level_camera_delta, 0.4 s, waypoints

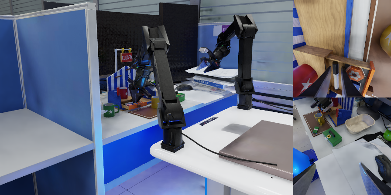R 321 197 1425, -76 62 -19, -25 -1 97, 87. L -59 329 1229, -23 94 26, 63 35 -69, 20. Camera 365, 0 25 97, 100 0 0

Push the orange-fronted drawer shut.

R500501499500500500501 L500479498501500500499
